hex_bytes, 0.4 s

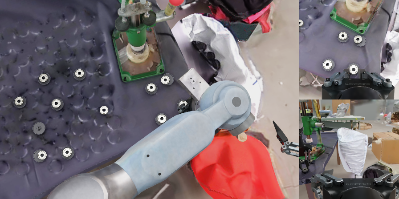R 335 1105 238, -43 29 85, 89 0 45, 103. L 88 1194 273, -20 96 22, 73 0 68, 21. Camera 1215, 0 97 23, 100 0 0

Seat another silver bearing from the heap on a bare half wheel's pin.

8008008008008008000008068077FF800800800A9C
